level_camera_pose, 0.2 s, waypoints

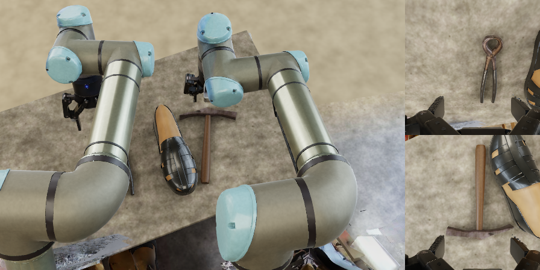R 28 1314 743, 0 100 0, -100 0 4, 87. L -268 1310 665, 7 91 -41, 99 0 17, 88. Camera 1461, 0 90 44, 100 0 0
R507828436500600500400500504087 L433827416507591459599500517088

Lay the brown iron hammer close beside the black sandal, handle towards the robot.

R507828436500600500400500504088
